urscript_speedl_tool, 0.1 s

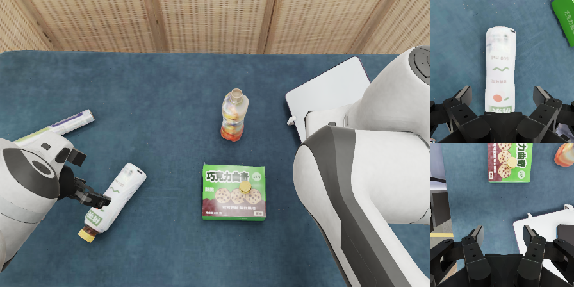R 217 582 183, -2 100 -1, 2 1 100, 56. L -281 744 183, 31 95 5, 82 -25 -51, 85. Camera 863, 1 92 38, 100 -1 0

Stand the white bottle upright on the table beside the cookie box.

speedl(in_tool([0.000, 0.000, 0.000, 0.00, 0.00, 0.00]), a=5) # right
rq_move(88) # right
speedl(in_tool([0.000, 0.000, 0.000, 0.00, 0.00, 0.00]), a=5) # left
rq_move(0) # left
